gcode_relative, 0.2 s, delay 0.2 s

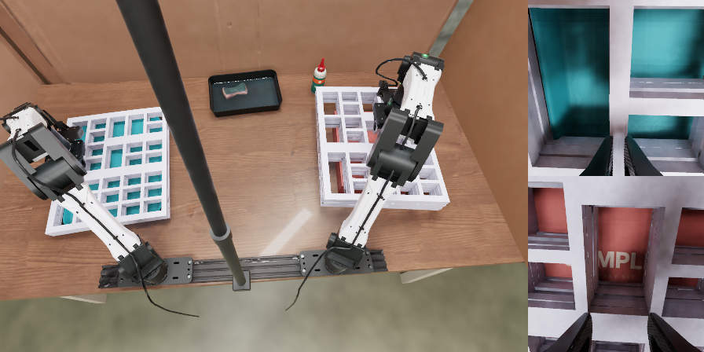R 355 -424 150, 3 3 -100, -4 -100 -3, 38. L 343 523 58, 6 -1 -100, 10 -99 1, 8. Camera -162 -45 873, 47 -2 -88, -5 -100 -1

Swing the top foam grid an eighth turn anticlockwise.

T1 G91 G1 X3.6 Y29.4 Z4.4 A0.3 B-0.2 C0.6 S38.6
T2 G91 G1 X-13.4 Y-4.6 Z-0.5 A-0.1 B0.1 C7.9 S0.0
